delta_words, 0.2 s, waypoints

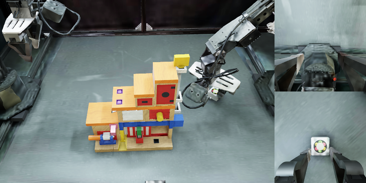R 236 565 565, 18 97 19, 72 0 -69, 37. L -305 377 559, 0 100 0, 0 0 -100, 59. Camera 586, -2 70 72, 100 3 0

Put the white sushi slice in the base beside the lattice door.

R left 6 up 7 near 4 ccw 1 tipleft 1 close 37 L right 0 tipaway 0 open 1
